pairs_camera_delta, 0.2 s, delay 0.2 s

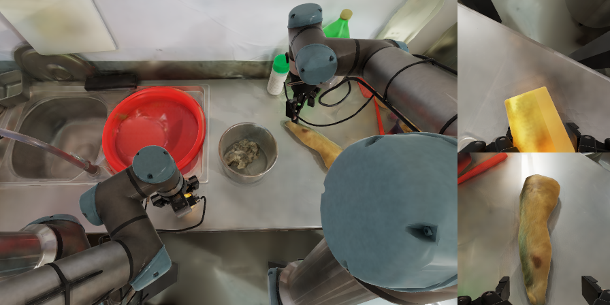R 245 -127 754, 23 59 77, -68 67 -31, 84. L -155 143 736, -2 40 92, -88 43 -20, 62. Camera 938, 2 -39 -92

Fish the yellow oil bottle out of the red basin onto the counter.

R: position x=+0 y=+0 z=+0 | L: position x=-1 y=+2 z=+2 rotation rx=-0.1 ry=-0.1 rz=+0.0 grip=-22
